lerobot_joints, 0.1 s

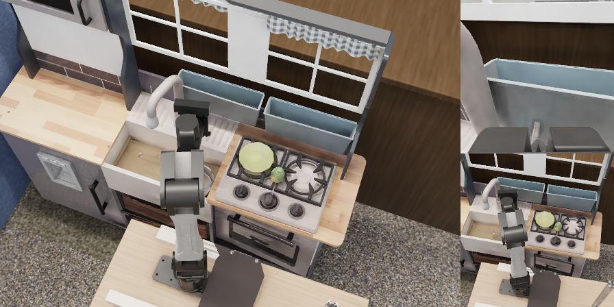R joints 23 100 37 52 9 2, 432 152 72, 95 22 -20, 23 -97 0, 0. Camera -400 -255 1456, 46 18 -87, 35 -94 0
{"j1.pos": 22.7, "j2.pos": 100.4, "j3.pos": 36.5, "j4.pos": 52.2, "j5.pos": 9.3, "j6.pos": 1.7, "grip.pos": 0}

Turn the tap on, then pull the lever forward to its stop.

{"j1.pos": 22.3, "j2.pos": 100.6, "j3.pos": 38.3, "j4.pos": 51.2, "j5.pos": 8.2, "j6.pos": 1.0, "grip.pos": 0}
